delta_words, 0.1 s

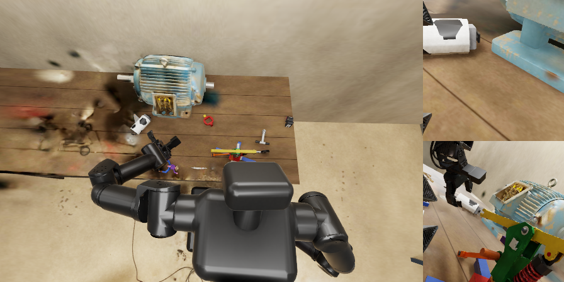R 137 1068 92, -75 9 66, 40 85 35, 27. L -360 1110 364, -40 59 70, 42 80 -43, 91. Camera 1179, 0 96 29, 100 0 0

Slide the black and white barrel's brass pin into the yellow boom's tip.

R right 0 open 1 L left 63 up 7 away 20 tipnear 4 ccw 7 close 1
